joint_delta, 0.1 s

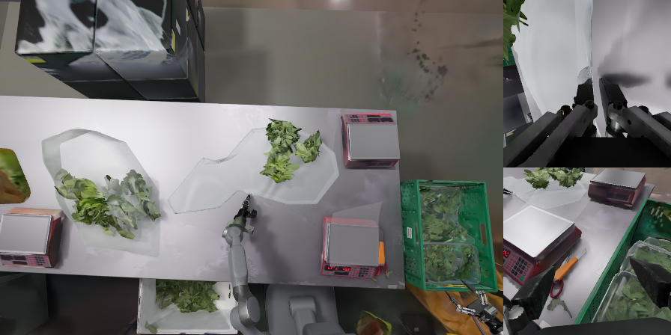R joints -151 36 141 90 56 -29 -77, 300 -575 306, 73 39 -56, 48 -88 3, 88. L joints 140 60 -55 -47 -34 -28 2, 799 334 12, 69 -33 -64, -58 28 -77, 10. Camera 780 316 1458, 13 -1 -99, -9 -100 0

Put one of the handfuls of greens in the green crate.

L499500500497500500500490
